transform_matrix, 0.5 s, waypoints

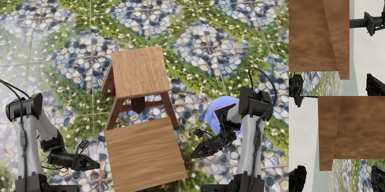R 165 -232 271, -46 88 -12, 13 -7 -99, 75. L 124 188 275, -17 -98 -8, -10 -6 99, 75. Camera -4 -7 1288, 41 -1 -91, 0 -100 1
right matrix: 0.881 0.126 -0.456 0.165 0.467 -0.069 0.882 -0.232 0.079 -0.990 -0.119 0.271; gripper: 0.075
left matrix: 0.979 -0.105 -0.173 0.124 -0.180 -0.064 -0.982 0.188 0.092 0.992 -0.082 0.275; gripper: 0.075

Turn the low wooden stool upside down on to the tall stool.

right matrix: 0.888 -0.008 -0.459 0.157 0.459 0.002 0.889 -0.223 -0.006 -1.000 0.005 0.288; gripper: 0.074
left matrix: 0.988 -0.002 -0.156 0.118 -0.156 -0.002 -0.988 0.180 0.002 1.000 -0.002 0.287; gripper: 0.073
